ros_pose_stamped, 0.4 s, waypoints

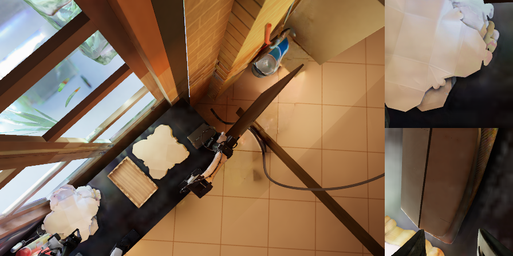R 111 -586 102, 48 7 -87, -85 -20 -49, 41. L 273 352 293, 44 -2 -90, -2 -100 2, 98. Camera 188 -496 1382, 6 -6 -100, -68 -73 0
right_pose: {position: {x: 0.1112, y: -0.5861, z: 0.1019}, orientation: {x: -0.754, y: 0.607, z: -0.170, w: 0.186}}
right_gripper: {position: 0.0411}
left_pose: {position: {x: 0.2734, y: 0.3524, z: 0.2931}, orientation: {x: 0.974, y: -0.006, z: 0.225, w: 0.010}}
left_gripper: {position: 0.0982}

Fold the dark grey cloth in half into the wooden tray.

right_pose: {position: {x: 0.1219, y: -0.5671, z: 0.1289}, orientation: {x: -0.906, y: 0.400, z: -0.090, w: 0.106}}
right_gripper: {position: 0.0414}
left_pose: {position: {x: 0.2734, y: 0.3524, z: 0.2932}, orientation: {x: 0.974, y: -0.006, z: 0.225, w: 0.010}}
